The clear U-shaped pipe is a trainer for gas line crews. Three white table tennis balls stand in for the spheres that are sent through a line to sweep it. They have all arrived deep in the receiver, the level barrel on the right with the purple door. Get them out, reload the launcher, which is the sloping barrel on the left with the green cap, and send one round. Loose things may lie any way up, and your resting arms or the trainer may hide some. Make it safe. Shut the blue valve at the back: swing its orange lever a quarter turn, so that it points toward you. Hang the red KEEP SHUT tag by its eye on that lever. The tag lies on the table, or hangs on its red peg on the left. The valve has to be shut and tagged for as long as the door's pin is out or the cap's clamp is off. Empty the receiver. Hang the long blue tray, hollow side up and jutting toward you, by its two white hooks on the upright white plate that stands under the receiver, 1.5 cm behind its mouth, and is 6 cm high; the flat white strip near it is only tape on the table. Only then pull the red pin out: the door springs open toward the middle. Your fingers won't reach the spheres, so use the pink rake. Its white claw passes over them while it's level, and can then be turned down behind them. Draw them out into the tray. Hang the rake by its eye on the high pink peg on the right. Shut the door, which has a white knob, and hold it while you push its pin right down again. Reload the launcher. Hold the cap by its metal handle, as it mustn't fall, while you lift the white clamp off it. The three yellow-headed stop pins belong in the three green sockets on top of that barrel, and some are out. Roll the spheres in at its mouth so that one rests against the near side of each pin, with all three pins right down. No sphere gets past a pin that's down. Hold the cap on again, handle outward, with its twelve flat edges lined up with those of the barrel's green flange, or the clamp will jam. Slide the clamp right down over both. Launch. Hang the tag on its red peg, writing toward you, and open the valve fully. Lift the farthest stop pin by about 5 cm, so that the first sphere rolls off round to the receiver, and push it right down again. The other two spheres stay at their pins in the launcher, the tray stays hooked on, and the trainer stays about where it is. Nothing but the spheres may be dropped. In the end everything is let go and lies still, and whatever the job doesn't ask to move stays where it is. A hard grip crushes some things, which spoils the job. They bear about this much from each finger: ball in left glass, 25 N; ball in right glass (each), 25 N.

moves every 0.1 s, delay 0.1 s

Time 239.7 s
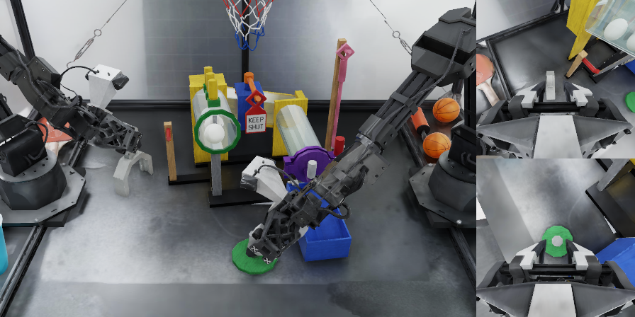C536 R504674418449582526546500589045 L440654475534571562587500451041

R499500503500501500494 L497503502
R499499503500501500488 L497503502
R500499502500501500488 L497503502
R499499502500501501488 L497502502
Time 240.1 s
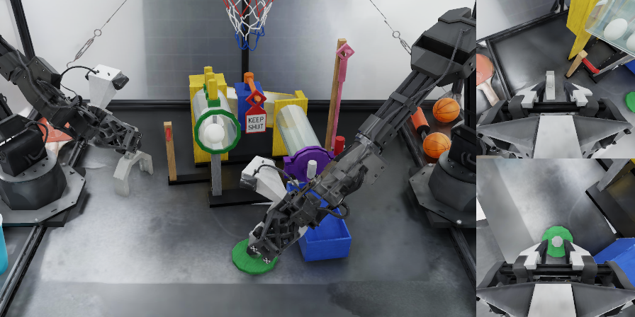C536 R504674419449582526546501589031 L440654475534571562587500451041

R499499502500501500488 L498502502
R500499502500501500488 L498502502
R500499502500501500488 L498502502
R499499501500501501488 L498502502
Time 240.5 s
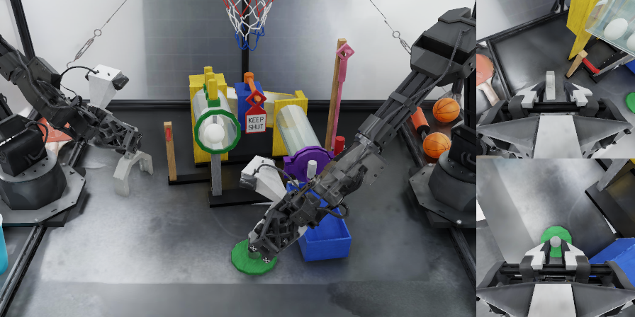C536 R504674419449582526546501589022 L440654475534571562587500451041

R499499501500501501494 L498502502
R499499501500501500494 L498502502
R500499501500501500494 L498502502
R500499502500501500504 L498502502
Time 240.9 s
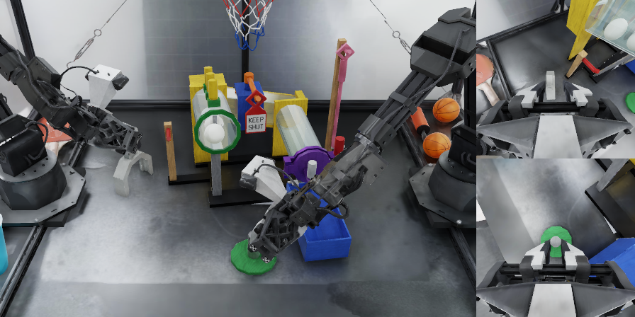C536 R504674419449582526547501588022 L440654475534571562587500451041

L498502502
L498502502
L498502502
L498502502
L498502502
L498502502
L498502502
L498502502
L498502502
L498502502
L498502502
R502489498 L498502502
R503480498 L498502502
R501466498504496501500 L498501501
R498454496508492502500
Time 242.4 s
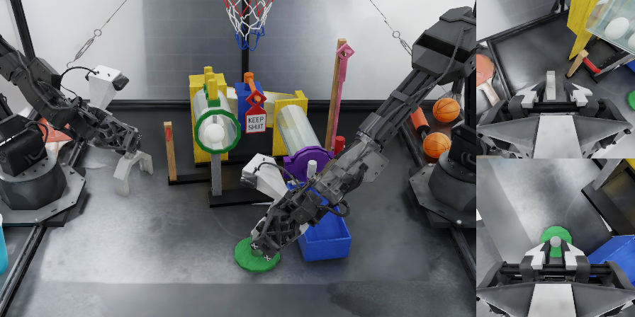C536 R505672420452583528548498588022 L440654475534570562587501451041

R494456496512489502500
R492463497515488502500
R490468498517488502500
R489469499517488502500
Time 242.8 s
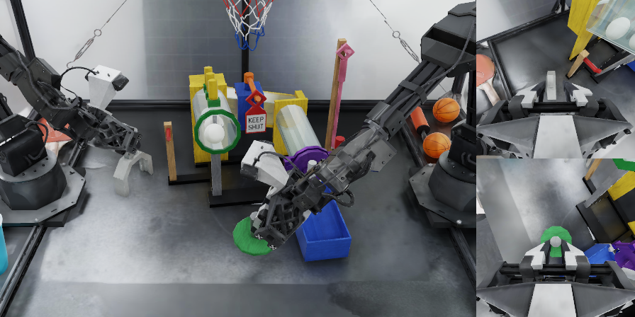C536 R504661421449577537535479591022 L439654475534570563588501452041

R489470499518488501500
R488472499518488501500
R489474499519488501500 L495506505500499501500
R489475499519489500500 L490512512
